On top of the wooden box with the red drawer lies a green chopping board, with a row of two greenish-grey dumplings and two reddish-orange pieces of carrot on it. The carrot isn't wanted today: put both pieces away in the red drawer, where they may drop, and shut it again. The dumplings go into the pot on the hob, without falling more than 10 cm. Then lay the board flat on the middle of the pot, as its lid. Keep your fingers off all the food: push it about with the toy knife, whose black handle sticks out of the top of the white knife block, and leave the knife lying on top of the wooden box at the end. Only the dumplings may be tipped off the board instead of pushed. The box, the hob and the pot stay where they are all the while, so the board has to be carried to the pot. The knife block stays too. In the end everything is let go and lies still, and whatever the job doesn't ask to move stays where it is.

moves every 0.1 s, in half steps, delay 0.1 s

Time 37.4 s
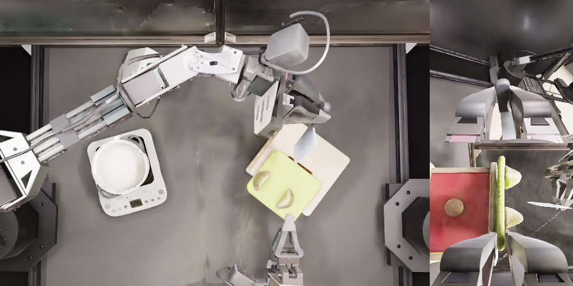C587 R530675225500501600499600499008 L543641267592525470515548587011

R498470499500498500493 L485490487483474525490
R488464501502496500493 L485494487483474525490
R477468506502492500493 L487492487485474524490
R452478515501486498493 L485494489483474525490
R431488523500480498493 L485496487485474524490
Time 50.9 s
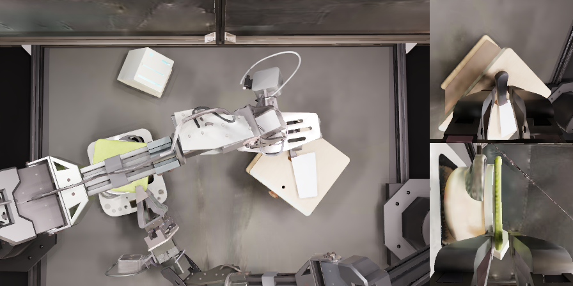C587 R452679238447500585499600500013 L533681257543590496410542487015

R500506498
R501506498500500498514 L501500498500500500509
R500506500500500498514 L500500500500500500509
R500510500500500498510 L500502500500500500506
R502516500
R500514500
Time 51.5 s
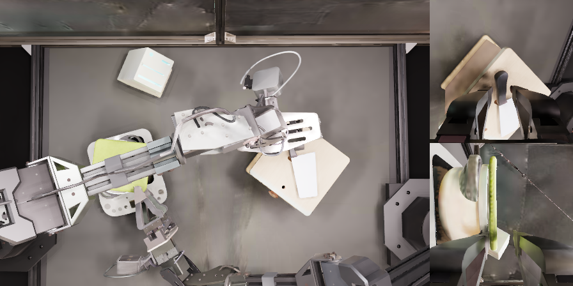C587 R452678238447499585498600500025 L533681257543590496410542487023

R502516500
R502516500
R510516483 L494486499
R520516473 L488474501
R530514454 L484462502
R535492450 L480446503
R536474461 L478440503
R533458474 L479442507
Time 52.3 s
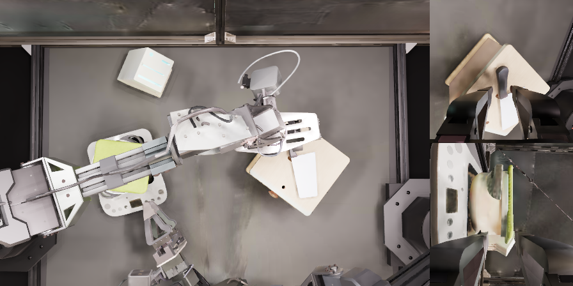C587 R456684228445502583503600499027 L531677257542591495410541487023

R529452485499504506500 L481450507
R523456494499504506500 L485458506
R514464505501504504500 L488458503
R510468514501506504500 L489458505
R506468517501506504500 L489458507
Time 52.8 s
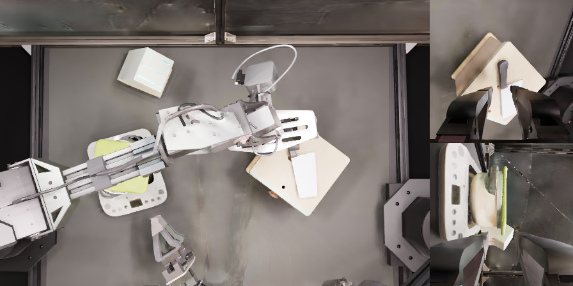C587 R460682222444503583503600498027 L528672257541591495409540487023

R505468519501506506500 L492458508
R504466518503504505500 L493458506
R504468518503504503500 L493458506
R502476516 L493458504
R501486514 L495464503
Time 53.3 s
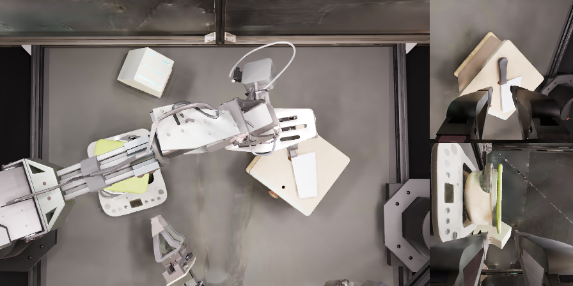C587 R460679222445502584501600499027 L526668257541591495409540488023

R501494512 L497472505
R502496508 L499474506
L497478505
L497478505
L497478505
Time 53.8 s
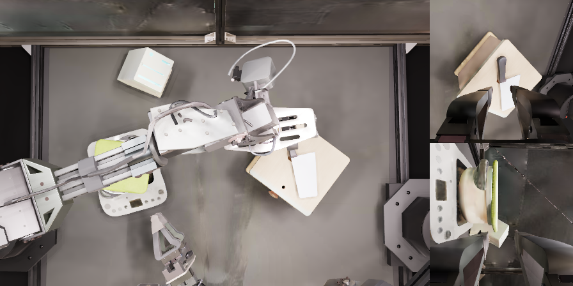C587 R461678224446501584501600499027 L526666257541591495409540488023

L499480502
L499488502
hold
hold
hold
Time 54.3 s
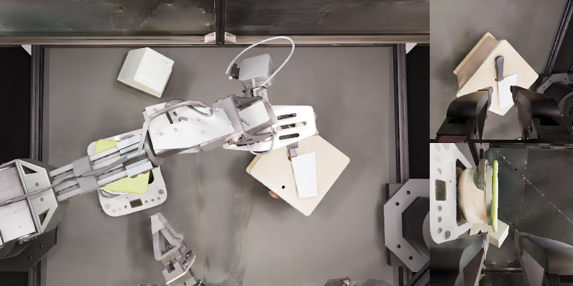C587 R461678224446501584501600499027 L526664258542590496410542487023

hold
hold
hold
hold
hold
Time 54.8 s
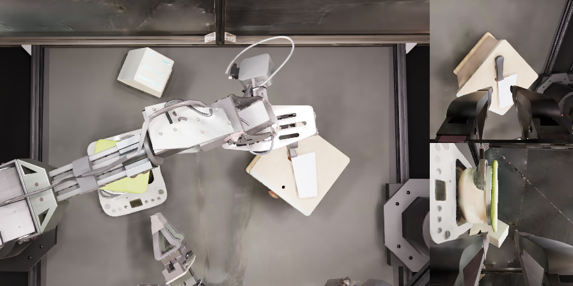C587 R461678224446501584501600499027 L526664258542590496410542487023

hold
hold
hold
hold
hold
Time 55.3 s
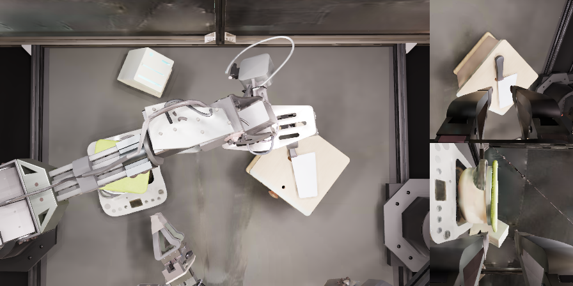C587 R461678224446501584501600499027 L526664258542590496410542487023

done
